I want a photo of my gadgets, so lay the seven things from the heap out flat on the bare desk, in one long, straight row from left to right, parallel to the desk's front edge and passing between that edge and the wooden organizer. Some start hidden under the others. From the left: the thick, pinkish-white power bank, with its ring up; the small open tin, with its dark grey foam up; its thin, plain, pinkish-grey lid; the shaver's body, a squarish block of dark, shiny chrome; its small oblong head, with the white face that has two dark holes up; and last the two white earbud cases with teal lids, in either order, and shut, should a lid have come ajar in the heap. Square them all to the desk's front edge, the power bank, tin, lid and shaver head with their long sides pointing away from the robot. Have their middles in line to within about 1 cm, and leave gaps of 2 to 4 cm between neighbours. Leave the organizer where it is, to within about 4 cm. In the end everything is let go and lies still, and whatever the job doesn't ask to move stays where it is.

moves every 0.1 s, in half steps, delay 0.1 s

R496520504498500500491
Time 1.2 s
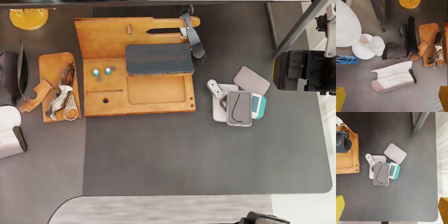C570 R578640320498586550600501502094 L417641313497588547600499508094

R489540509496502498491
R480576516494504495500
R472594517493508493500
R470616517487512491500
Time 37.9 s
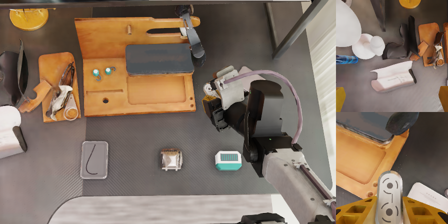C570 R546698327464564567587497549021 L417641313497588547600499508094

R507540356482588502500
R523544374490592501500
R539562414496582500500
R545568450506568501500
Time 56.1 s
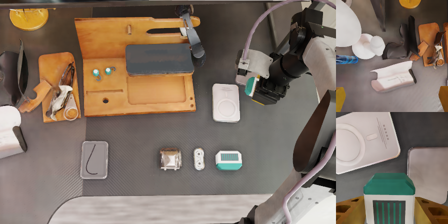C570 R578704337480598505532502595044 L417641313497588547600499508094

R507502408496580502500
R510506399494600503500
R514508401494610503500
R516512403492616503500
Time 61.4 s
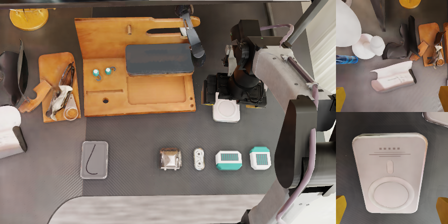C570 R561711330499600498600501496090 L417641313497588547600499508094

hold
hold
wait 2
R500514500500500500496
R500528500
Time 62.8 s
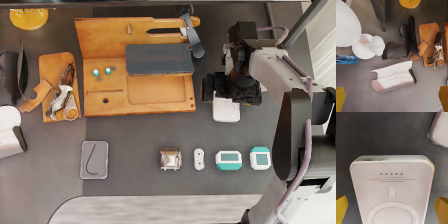C570 R561715334498600502600502496086 L417641313497588547600499508094

R503514474492498499490
R503514474492500499490
R502512480494500499490
R501506488496498500490
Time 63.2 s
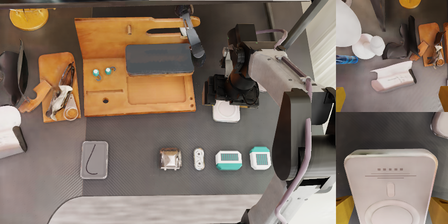C570 R561717332498600500600502496072 L417641313497588547600499508094

R501502494498498500490
R500502496500500502490
R500502496500500502490
R498502496498500502495
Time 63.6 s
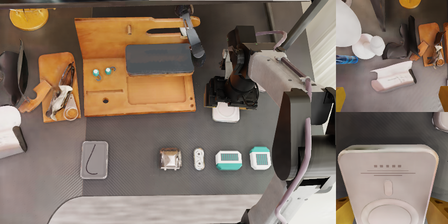C570 R561717331499600499600501496066 L417641313497588547600499508094

R498502496498500502495
R499480508500500500495
R498458518500500500505
R499436512
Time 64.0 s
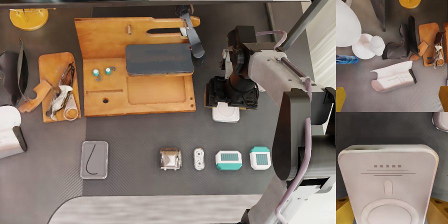C570 R561717330499600497600501496066 L417641313497588547600499508094

R498420516508500501500
R498430522514500501500
R497440530518500502500
R496450536520500502500
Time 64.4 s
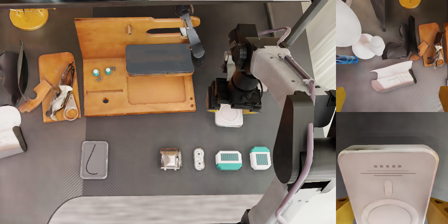C570 R562712327499600491600500496066 L417641313497588547600499508094

R497456534518500502500
R497458534516500502500
R495458532516500502500
R495462528514500501500
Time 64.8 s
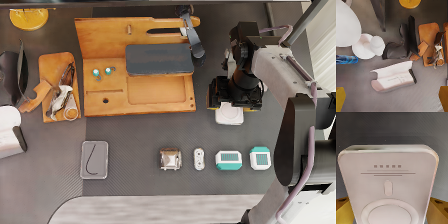C570 R562710328499600494600501496066 L417641313497588547600499508094

R498476516510500501500
R497492508
R498500502
hold
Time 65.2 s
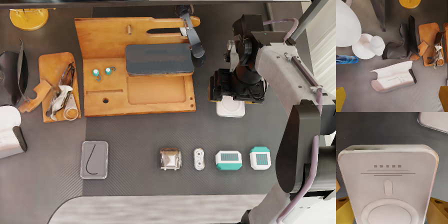C570 R561706331499600500600501496066 L417641313497588547600499508094

hold
R498498478
R499494454
R483488410
R468490376
R429496370494502499500
R402500379492504499500
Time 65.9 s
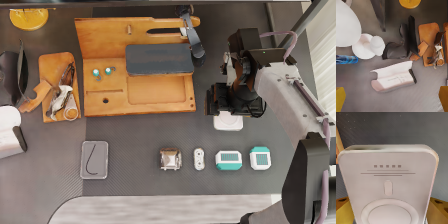C570 R557702319498600502600502500066 L417641313497588547600499508094

R375508403492508499500
R365514422492512499500
R359518441492516497500
R356518457492520497500
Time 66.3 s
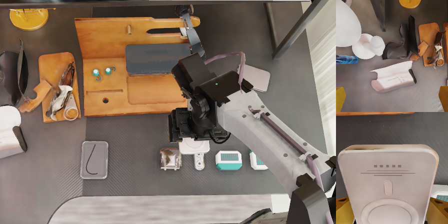C570 R534700304498600502600502508066 L417641313497588547600499508094

R350518473494520497500
R350516475494520497500
R348516474494518495500
R348518474494516495500
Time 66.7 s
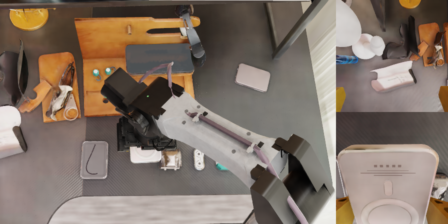C570 R506700299497600502600503507066 L417641313497588547600499508094

R348520474496514496500
R350522475496514496500
R352530477496512496500
R352540477496512496500
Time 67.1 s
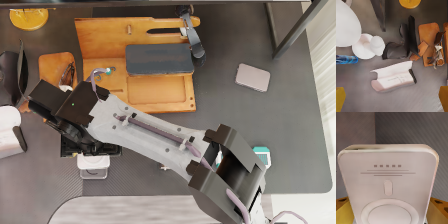C570 R479699295497600501600503506066 L417641313497588547600499508094

R383564482496512496500
R411584487498510496500
R458588494497510492500
R488584501497508492500
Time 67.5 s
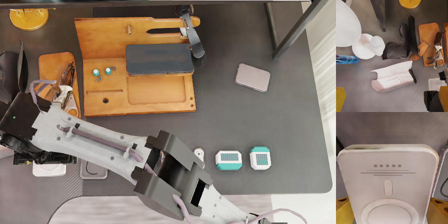C570 R459704292496600501600504505066 L417641313497588547600499508094

R502570502499508492500
R506560503499506494500
R516558498497504490500
R522556496495504487500
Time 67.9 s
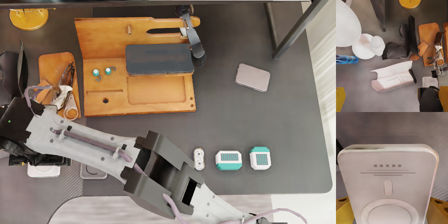C570 R455709292494600501600506503066 L417641313497588547600499508094

R521550496495504487500
R518548498497504488500
R518548498497504488500
R518548498497504488500
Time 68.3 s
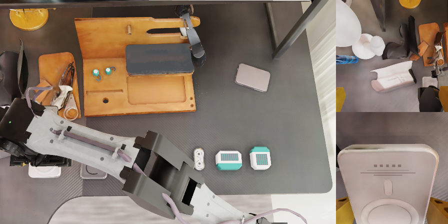C570 R455711292495600501600505503066 L417641313497588547600499508094

R518544498497502490500
R512530499499502492500
R506512503
R502498504
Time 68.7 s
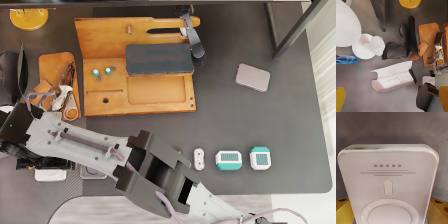C570 R458717291500600499600500502066 L417641313497588547600499508094

R500496504
R500496504
R500496504
R500496502
R500496502
R500496502
R500496502
R500496502
R500496504
R500492504500500500522
R500486502500500500522
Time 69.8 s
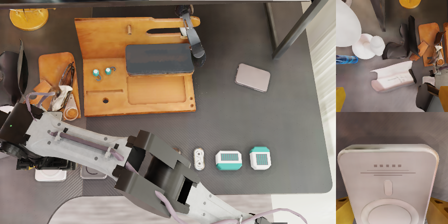C570 R458717291500600499600500501070 L417641313497588547600499508094

R488464503500500502512
R473444505
R486428503499498508495
R512428497497498506495
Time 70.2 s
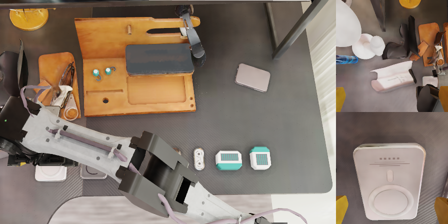C570 R457710292501600501600499501086 L417641313497588547600499508094

R558438500500500502490
R585428511506502505490
R618432530511504509490
R639448540517506510490
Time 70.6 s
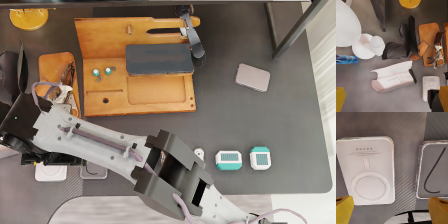C570 R466704292503600502600497499072 L417641313497588547600499508094

R657470540520506504490
R661484537520504500490
R659488536522504498490
R659490538524504498490
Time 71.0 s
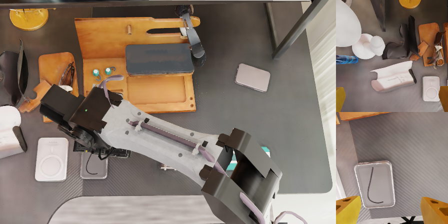C570 R492700299501599513600500491057 L417641313497588547600499508094

R659488538526504499490
R659490536526504497490
R659492536527504495490
R657496538527504493490
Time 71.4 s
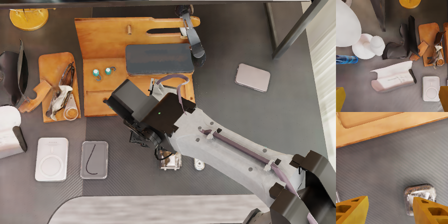C570 R518698306503596528599502483042 L417641313497588547600499508094

R656500546527502491492
R654502552525500489500
R644506563524498486500
R636508570522496486500
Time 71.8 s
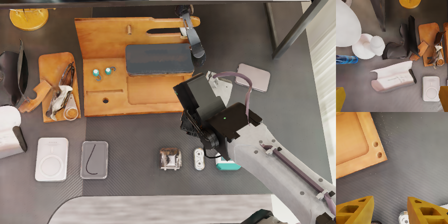C570 R545697317508589544596505473032 L417641313497588547600499508094

R620514585518494486500
R605518593513492487500
R586530603507488489500
R573534612505488492500
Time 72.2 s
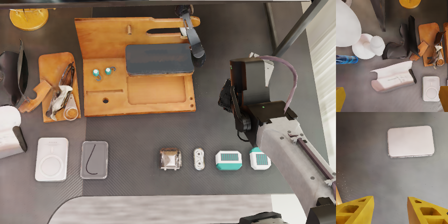C570 R567698334518581556594503465032 L417641313497588547600499508094

R556526620509486495500
R546522621510488497500
R525528589506486501500
R511530565504486502500
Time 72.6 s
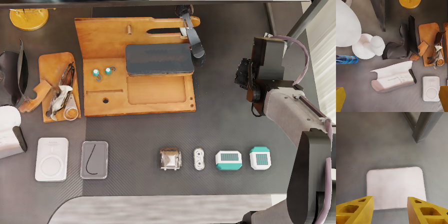C570 R579705352523578558593500464032 L417641313497588547600499508094

R498516538502486504500
R491502527504488504500
R490490521506490505500
R490490519506490505500
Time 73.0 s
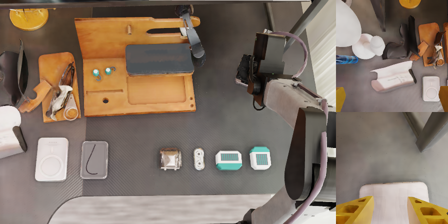C570 R581709356522578558594499466032 L417641313497588547600499508094

R490490519504492504500
R490490519504492504500
R492492515504492504500
R495500506
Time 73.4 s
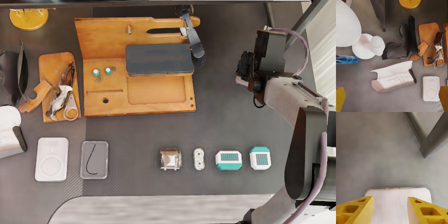C570 R580708358520578560595501468032 L417641313497588547600499508094

hold
hold
hold
hold
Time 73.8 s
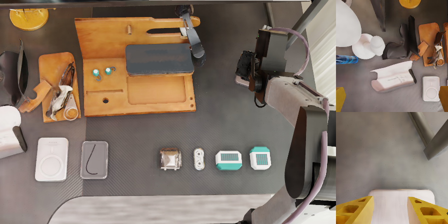C570 R580708358517578560595502470032 L417641313497588547600499508094

hold
R512508521
R520516542
R520532544
R513542533
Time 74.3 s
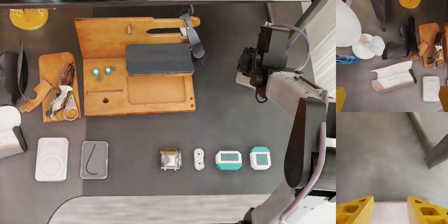C570 R582710363518577561595502469032 L417641313497588547600499508094

R506538517
R501532506
R500514504
R500504502
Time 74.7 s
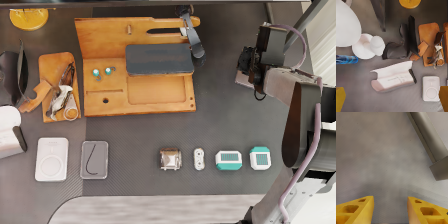C570 R583716366518578560595502469032 L417641313497588547600499508094

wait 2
R499502494
R495502487
R492504477
R490506465
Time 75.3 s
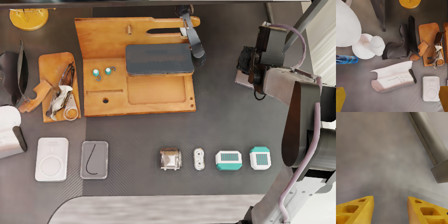C570 R583716367518577561595502470032 L417641313497588547600499508094

R485504450
R480498440
R480496436
R478496437
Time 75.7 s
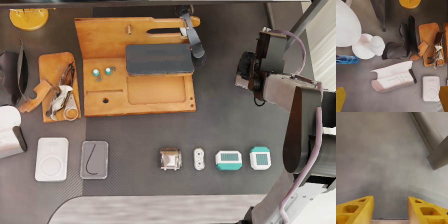C570 R583716362518577561595502470032 L417641313497588547600499508094

R476498439
R478500439
R482502442
R484504444
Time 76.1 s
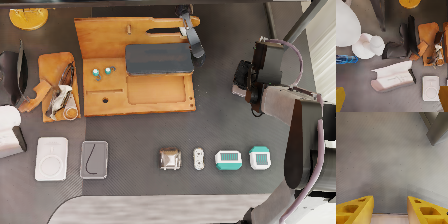C570 R580716355517577561596503471032 L417641313497588547600499508094

R485506450
R487508454
R490508463
R493508467496504500500
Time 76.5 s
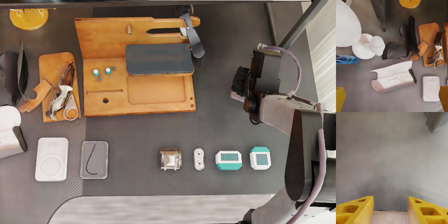C570 R579715352517576562596503471032 L417641313497588547600499508094

R495508471
R495508471
R495508471
R495508471
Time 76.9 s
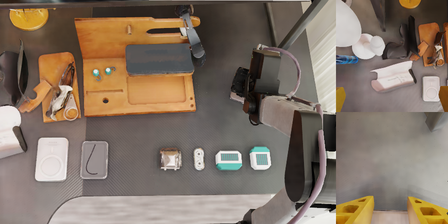C570 R578715351517576562595503470032 L417641313497588547600499508094

R496508478
R497508486
R499508490
R499508492
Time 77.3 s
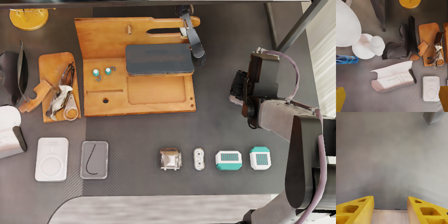C570 R578715349518576562595502469032 L417641313497588547600499508094

R499508492
R499508494
R499508494
R499508494
R499508494
R498506496
R498506496
R498506496
R498506496
R500506498
R498506498
R498506498
R498504498
R500504498
R498504498
R498504498
R500504498
R500504498
R500504498
R498484496
R499462494
R497450494490468501540
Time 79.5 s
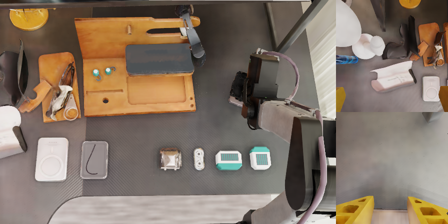C570 R578715347518578560595502469032 L417641313497588547600499508094

R495440508487436505540
R491424529491406505533
R484418543495388506515
R485412551502378502507
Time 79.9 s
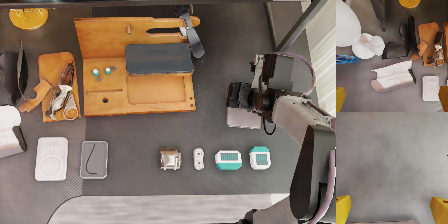C570 R577716337500591541600502494082 L417641313497588547600499508094

R490414557506376499500
R495426552509374493500
R501436546513374487500
R508450543516374484500
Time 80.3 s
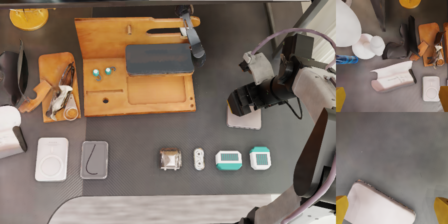C570 R574711334476596516586513550086 L417641313497588547600499508094

R514462540518374480500
R516482544522398480500
R519496548524422482500
R517490548524452486500
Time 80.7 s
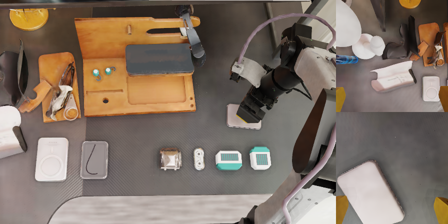C570 R574712331475597498547514587086 L417641313497588547600499508094

R517478550523472490500
R517466552523486492500
R515466552523492494500
R515466554523496494500
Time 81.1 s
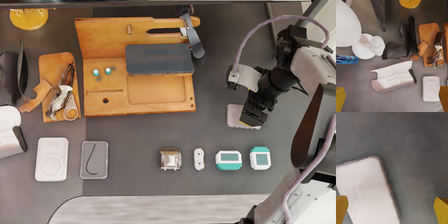C570 R575714331477597495534513593086 L417641313497588547600499508094

R515464554523498494500
R513468546519500494500
R509476531513500495500
R506484517508500497500
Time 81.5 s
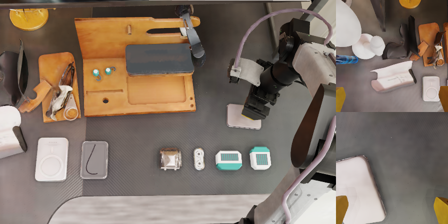C570 R576711335479598500533507594086 L417641313497588547600499508094

R503490508
R502492504
R500492502
R500492502
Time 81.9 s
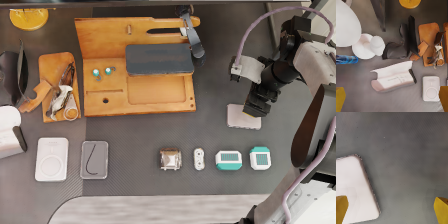C570 R576711337480598502533505594086 L417641313497588547600499508094

R500492502
R500496500
hold
hold
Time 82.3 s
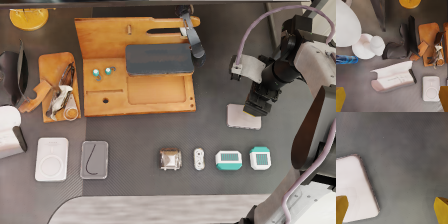C570 R576710337480598504533503594086 L417641313497588547600499508094

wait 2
R494498479498494502500
R490496459498486502500
R483498430498474502500
R477506409496464502500
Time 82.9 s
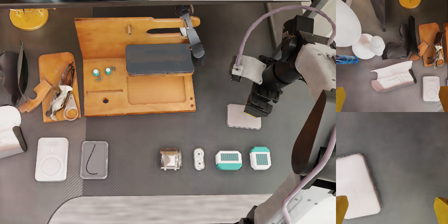C570 R576708335480598505530502596086 L417641313497588547600499508094

R479522426496464502500
R485536448496468502500
R489550469494476501500
R491556473492484503500
